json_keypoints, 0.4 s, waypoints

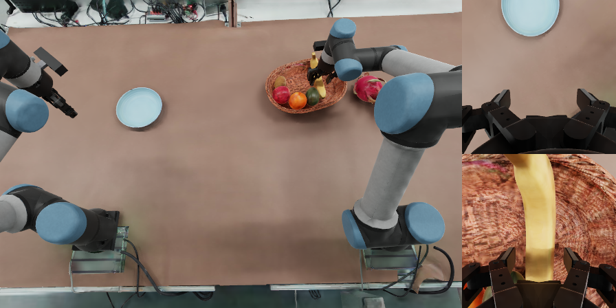R 605 -345 62, 0 0 -100, 13 -99 0, 60. L 333 530 341, 2 0 -100, -64 -77 -2, 85. Camera -101 4 1053, 36 3 -93, 0 -100 -3
{"right": {"points": [605.5, -345.1, 182.1, 600.4, -305.5, 62.1, 610.5, -384.8, 62.1]}, "left": {"points": [329.8, 530.2, 461.3, 299.3, 489.9, 340.5, 366.4, 570.7, 342.2]}}

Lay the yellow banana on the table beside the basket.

{"right": {"points": [605.8, -345.7, 164.6, 601.0, -306.4, 44.5, 611.0, -385.5, 44.7]}}
